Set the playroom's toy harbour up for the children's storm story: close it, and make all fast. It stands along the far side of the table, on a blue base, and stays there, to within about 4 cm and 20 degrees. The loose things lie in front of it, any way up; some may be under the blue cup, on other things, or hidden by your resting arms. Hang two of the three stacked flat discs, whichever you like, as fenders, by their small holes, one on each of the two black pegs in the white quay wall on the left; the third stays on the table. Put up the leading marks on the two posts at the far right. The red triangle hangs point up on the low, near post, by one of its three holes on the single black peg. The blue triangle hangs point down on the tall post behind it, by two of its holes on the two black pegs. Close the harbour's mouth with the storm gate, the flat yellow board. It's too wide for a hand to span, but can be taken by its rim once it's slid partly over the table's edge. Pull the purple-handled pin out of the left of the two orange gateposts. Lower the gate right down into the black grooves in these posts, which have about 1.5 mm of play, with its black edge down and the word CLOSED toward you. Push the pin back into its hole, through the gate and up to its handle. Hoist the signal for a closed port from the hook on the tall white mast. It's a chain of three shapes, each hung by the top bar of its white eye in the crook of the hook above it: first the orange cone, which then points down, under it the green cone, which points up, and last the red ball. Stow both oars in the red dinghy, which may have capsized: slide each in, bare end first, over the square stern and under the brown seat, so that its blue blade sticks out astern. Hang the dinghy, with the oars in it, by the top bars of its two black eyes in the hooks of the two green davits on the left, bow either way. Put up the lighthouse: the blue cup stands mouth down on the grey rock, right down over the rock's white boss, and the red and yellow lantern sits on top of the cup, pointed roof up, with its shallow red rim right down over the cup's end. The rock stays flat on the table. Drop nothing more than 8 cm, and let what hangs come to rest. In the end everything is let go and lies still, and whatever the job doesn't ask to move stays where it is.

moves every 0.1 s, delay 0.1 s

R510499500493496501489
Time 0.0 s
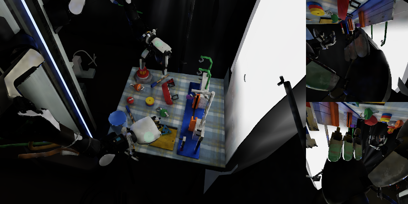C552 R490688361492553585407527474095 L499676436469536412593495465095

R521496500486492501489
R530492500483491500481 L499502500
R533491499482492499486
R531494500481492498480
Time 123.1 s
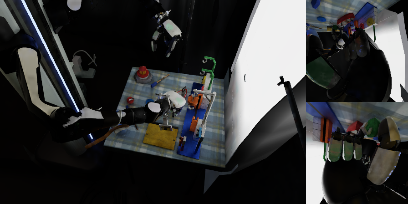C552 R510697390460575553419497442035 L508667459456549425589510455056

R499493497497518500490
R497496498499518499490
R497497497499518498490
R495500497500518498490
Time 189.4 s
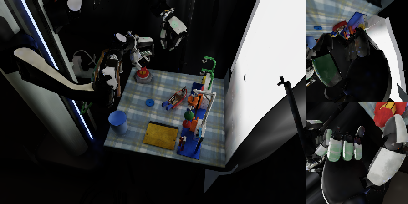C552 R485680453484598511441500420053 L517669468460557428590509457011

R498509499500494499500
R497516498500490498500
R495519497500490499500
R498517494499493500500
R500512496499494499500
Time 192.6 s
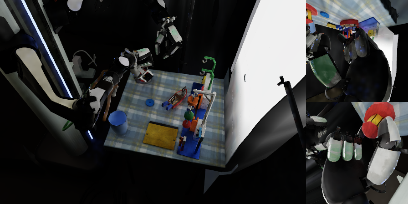C552 R486686435489598519463514408034 L507671456451527417585533460023

R510503454501497498490 L489504486495498511510
R510502455501498499490 L489505486495499511508
R510501455499497499490 L489504486496499512511
R511500455498498499490 L489504485496499512510
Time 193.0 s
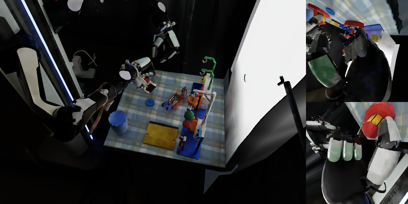C552 R488686423488597521468516407034 L504672451451515414581543460029

R512499455498497498490 L490504486496499511508
R511498455498498499490 L490503485496498512510
R510498455498498500490 L490503485496499512509
R510498456497498500490 L489504485496499511508
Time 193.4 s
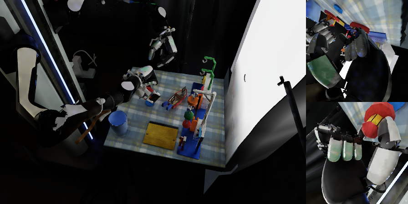C552 R491686408488597519473515405034 L500672445452500412574553460034

R510498456497497500490 L489503484496499512511
R510497456497497500490 L489503485496499512510
R509496457497497500490 L489503485496499511508
R510495457497498500490 L490502484496498512510
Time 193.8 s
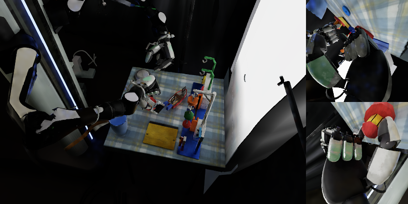C552 R494686391486598514478511403034 L496673439456486411565563458040

R509495458497498500490 L490502484496499513509
R509495458497497500490 L489502485496499512508
R509494459497497501490 L488503485496500512511
R509494458497497501490 L489502485496499513510
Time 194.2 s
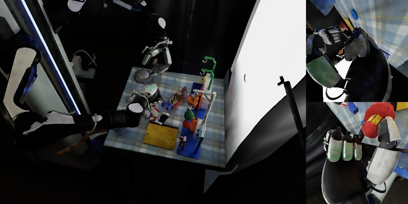C552 R497685378485598510482507402034 L493673433461475411556570456045

R509494459497497500490 L489502484496499512508
R508495459497497500490 L489502485497499512510
R507495459497497501490 L489501485497499513509
R507494460497498501490 L489501485496499512508
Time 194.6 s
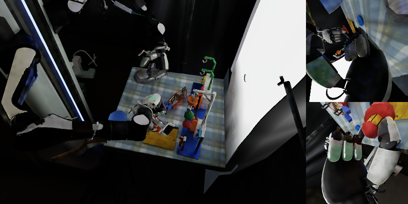C552 R500683362483598505488503401034 L490673427471463412543577453052

R505496475 L486501482496499515511
R503498490 L484501479495498518510
L482500478495499519512
R499499502 L482500479495499520510
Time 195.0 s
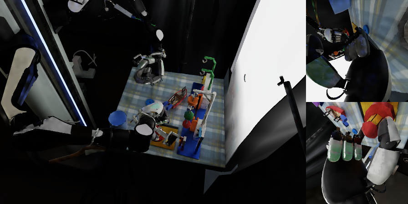C552 R501682354482598502487500401034 L485673420483452414527582449058

R500499502 L482499480495498519513
R500499502 L482499481496498519511
R500499502 L481497482496498519513
L480496483496498519511
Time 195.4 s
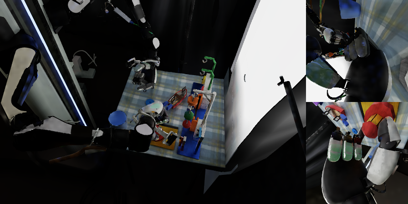C552 R501682354483598502488500401034 L480672414497446416510583446066

L480496484497498520513
L481495484497498520510
L481495485496498520513
L481494485496498520511
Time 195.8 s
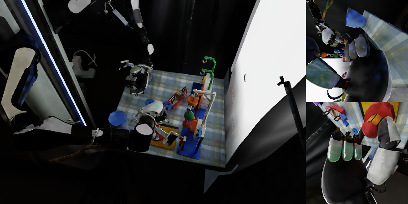C552 R501682354483598502488500401034 L474670407516443419490581442074

L481494485497498520512
L481493484497498519510
L481493484497498519513
L482494485497498520511
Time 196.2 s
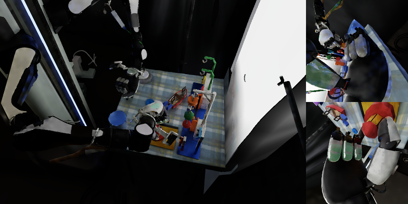C552 R501682354483598502488500401034 L468667402533446423472573437083

L482494485497498520509
L482494485497498520507
L483495485497498520506
L484495485497498520505
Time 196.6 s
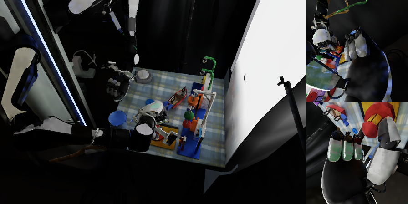C552 R501682354483598502488500401034 L463664396549454426456560433088

L485496484497498521505
L485497483497497521500
L486499482498497520500
L487500481498497520500
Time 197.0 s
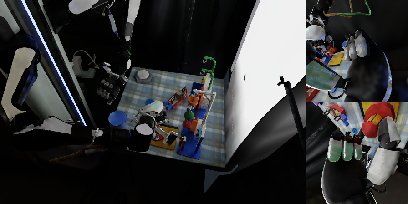C552 R501682354483598502488500401034 L458663389565469431444542429089

L490502481498498519500
L491504483498498517500
L493503486498498513500
L495504489498498510500
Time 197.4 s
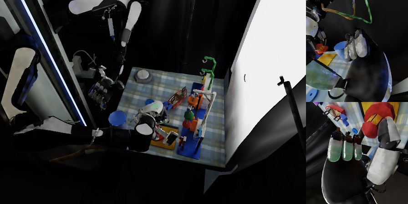C552 R501682354483598502488500401034 L456665383573483434439528426089

L497504491499498508500
L497504492499499507500
L498504493499499507500
L499504493499498507500
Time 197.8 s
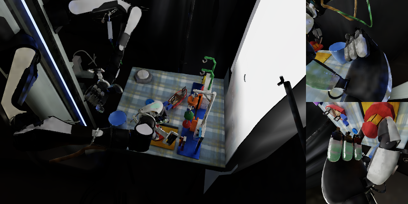C552 R501682354483598502488500401034 L455665380575489435438521424089

L499504494500498506500
L499503496500499503500
L499501499
hold
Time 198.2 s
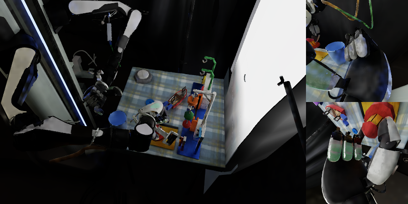C552 R501682354483598502488500401034 L455666378577494437438517423089

hold
L501506495500498506500
L501511491499496512500
L499511489499496512500
L498509491499497510500
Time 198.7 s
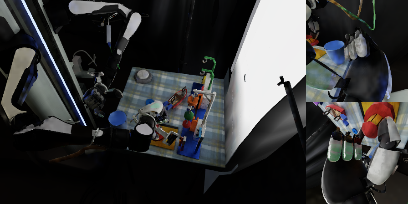C552 R501682354483598502488500401034 L456669376580501440440509420089

L499509493500498508500
L500508495500498507500
L500508496500498506500
L499508496499498506500
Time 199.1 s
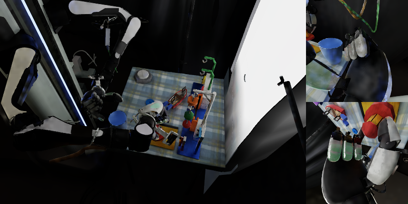C552 R501682354483598502488500401034 L456671374581508442442504419089

L500508496500498506500
L499506497500498504500
L499503498
hold
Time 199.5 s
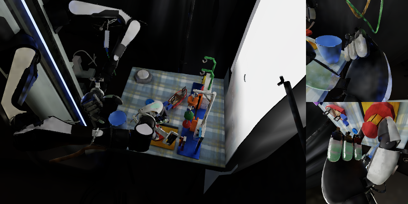C552 R501682354483598502488500401034 L456674373582513444443500418089

hold
hold
hold
L502511499
L503521498
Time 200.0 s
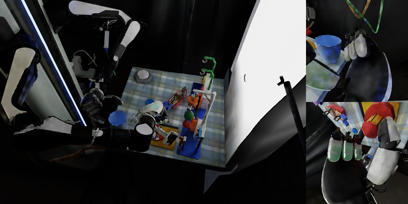C552 R501682354483598503488500401034 L456674372582513444444499417089

L503528497
L503526497
L501516497
L502512496
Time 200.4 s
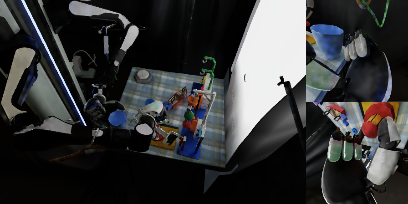C552 R501682354483598503488500401034 L458684372582514445444500417089

L503511496
L503510497
L504508497
L504506497
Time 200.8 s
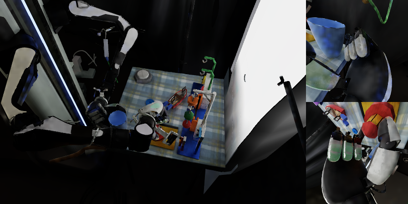C552 R501682354483598503488500401034 L459688370582514445444500417089

L504505496
L502503497
L503502497
L505501496
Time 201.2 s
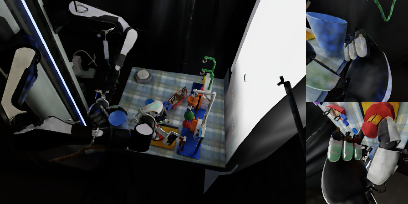C552 R501682354483598503488500401034 L460690370582514445444500417089

L506501496
L504500497
hold
L500499499500500500464
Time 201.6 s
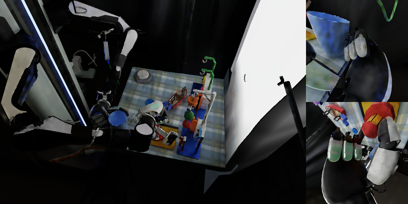C552 R501682354483598503488500401034 L462691369582514445444500417089

L499499499500500500464
L500499499500501500474
L500499500500501500489
L500499500500500500489
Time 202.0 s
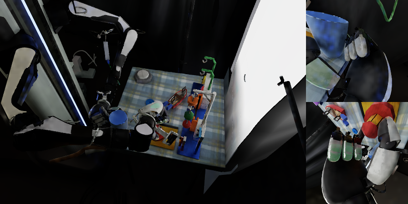C552 R501682354483598503488500401034 L461691369582514445444500417071

L500500500500500500489
hold
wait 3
L500485500
L500470500
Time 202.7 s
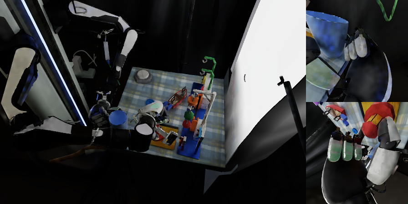C552 R501682354483598503488500401034 L461690369582515445444501417071

L501466504500501492490
L503472508501502485490
L505480512503502482490
L506483514503502480490
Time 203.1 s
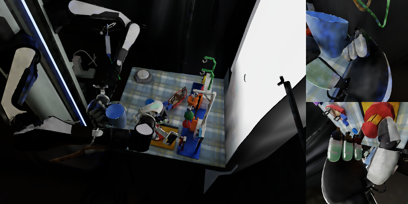C552 R501682354483598503488500401034 L461679370582503443443511419071

L505484516503501479490
L504483517502501479490
L505486518502500480490
L505488519502500480490
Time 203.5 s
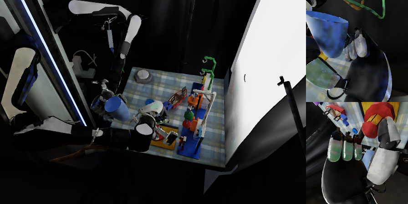C552 R501682354483598503488500401034 L462672376579481441448529420071

L505492520503500480490
L505493521502500479490
L506496521502500479490
L506497520502500480490
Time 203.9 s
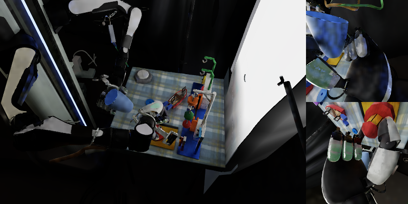C552 R501682354483598503488500401034 L463669382572463441456543421071

L506498520502500480490
L506498521501500479490
L506498522501500479490
L506499522502499480490
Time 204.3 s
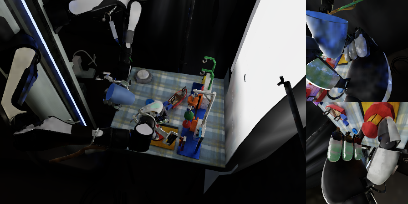C552 R501682354483598503488500401034 L464668390556444439472556422071

L506499523502499480490
L506498523502500480490
L506497524503500479490
L507496524503500479490
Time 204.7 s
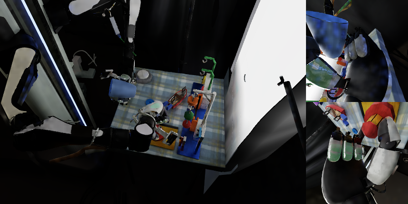C552 R501682354483598503488500401034 L464667397541433438486563424071

L508495525502500480490
L508495525502500479490
L509495525502500479490
L510495526502500480490
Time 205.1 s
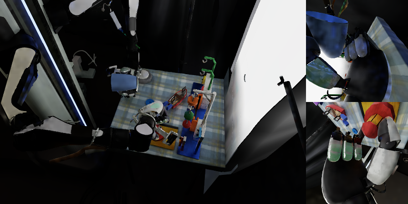C552 R501682354483598503488500401034 L466666406520426435504566425071

L511496527502500479490
L512497528502500479490
L513497528502500479490
L513497528502501479490
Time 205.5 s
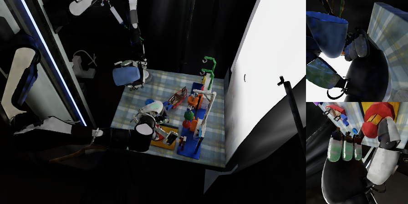C552 R501682354483598503488500401034 L469665415498425434522564427071

L513497529502501480490
L513498529502501480490
L513499529502501479490
L513499529502501479490
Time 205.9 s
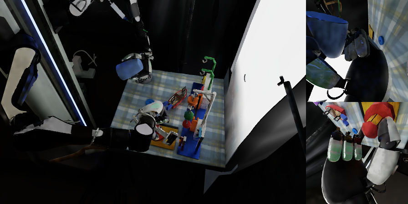C552 R501682354483598503488500401034 L472665425476431432538558428071

L513500529501500479490
L513502528501500480490
L514504527501501480490
L514506527501501480490
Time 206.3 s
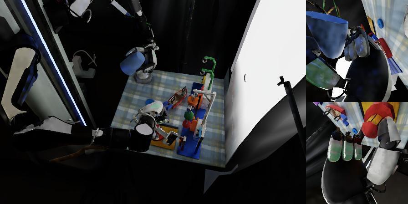C552 R501682354483598503488500401034 L476666436456442432552546428071

L514508526501501480490
L513510525501501480490
L512513522500501480490
L512515520499501481490
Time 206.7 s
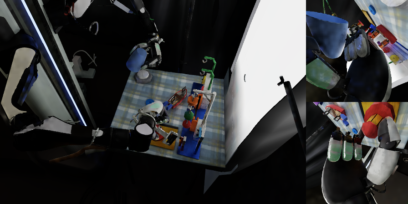C552 R501682354483598503488500401034 L480670446440459432562530427071

L510517516498501481490
L508517512497501482490
L504511507497501490490
L502510504498501492490
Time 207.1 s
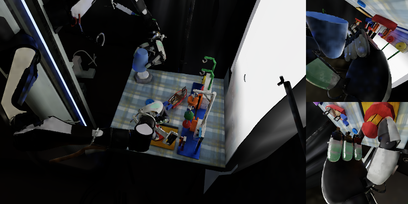C552 R501682354483598503488500401034 L484676451430475433566512426071

L502511503498501490490
L503511503498501491490
L502507502498501495490
L500506501499500497490
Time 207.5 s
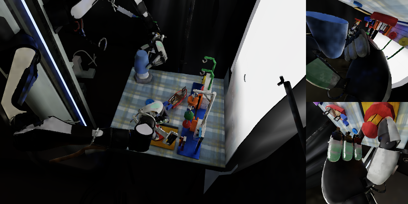C552 R501682354483598503488500401034 L485680453426482435566502425071

L500507501
L500507501499500499490
L501508500499500498490
L500507500
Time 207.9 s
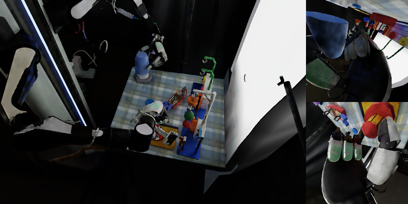C552 R501682354483598503488500401034 L485682453426484435566500425071

L500504500
hold
hold
hold
